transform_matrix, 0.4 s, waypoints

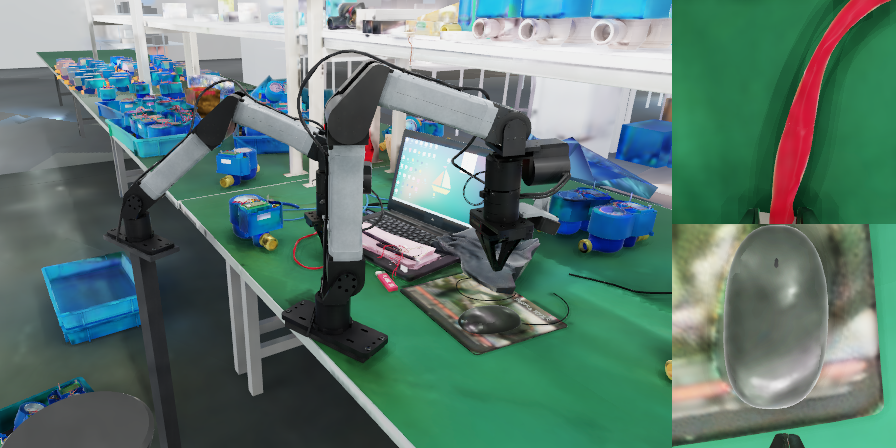R 203 -517 133, 6 -4 -100, -58 -82 0, 0. L 263 -79 14, 0 0 -100, -87 49 0, 12. Camera -626 -832 544, 72 59 -37, 64 -77 0
right matrix: 0.814 -0.577 0.062 0.203 -0.576 -0.816 -0.038 -0.517 0.072 -0.005 -0.997 0.133; gripper: 0.000
left matrix: -0.488 -0.873 0.003 0.263 -0.873 0.488 -0.003 -0.079 0.001 -0.004 -1.000 0.014; gripper: 0.012

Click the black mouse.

right matrix: 0.816 -0.578 0.020 0.210 -0.578 -0.816 -0.006 -0.520 0.020 -0.006 -1.000 0.103
left matrix: -0.494 -0.870 -0.017 0.259 -0.869 0.494 -0.033 -0.068 0.037 -0.001 -0.999 0.069; gripper: 0.000
